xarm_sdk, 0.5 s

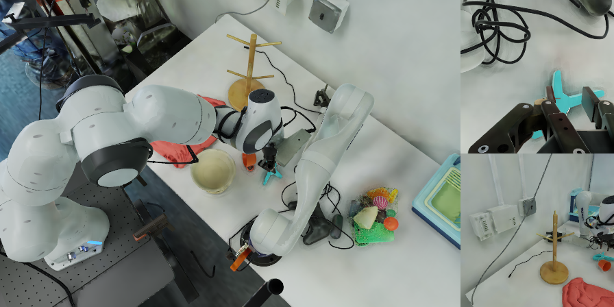R 640 -203 74, 4 -35 -94, -98 -20 4, 35. Camera 296 -400 1093, 22 30 -93, 81 -58 0
arm.set_servo_cartesian([640.3, -203.1, 74.2, 177.8, -20.5, -77.4])
arm.set_gripper_position(338)

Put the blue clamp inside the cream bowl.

arm.set_servo_cartesian([647.3, -210.8, 64.8, 180.0, -20.8, -77.7])
arm.set_gripper_position(342)
